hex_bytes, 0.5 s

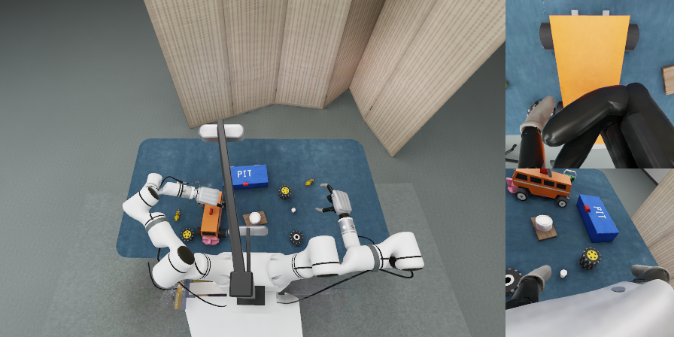R 301 1044 413, -72 55 41, 25 -34 91, 98, tips -5 66 147, -11 154 152, -14 79 81, -30 80 71, -46 83 61. L -224 1159 421, -1 98 -17, 100 0 -6, 88, tips 4 68 142, 16 150 150, 18 80 81, 34 81 71, 54 79 71. Camera 1288, -1 88 48, 100 1 0

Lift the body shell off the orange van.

8008008008008008000008008008008008008008008008008008008008008008008378089047EA7F57FA000800800800800800800800800800800800800800800800
